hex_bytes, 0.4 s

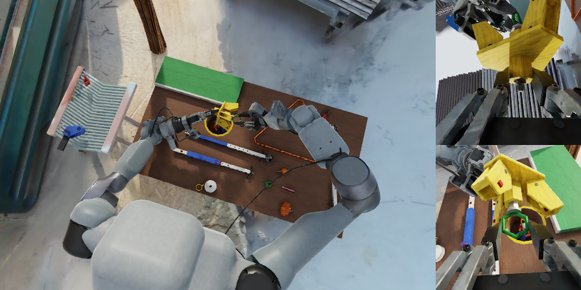R 82 1214 404, -74 64 21, 37 12 92, 36. L -1 1215 440, 93 -24 27, 14 92 36, 26. Camera 1541, 0 97 24, 100 0 0

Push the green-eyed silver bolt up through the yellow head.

858805863800800800FFF7FE8007FA800800800FF5
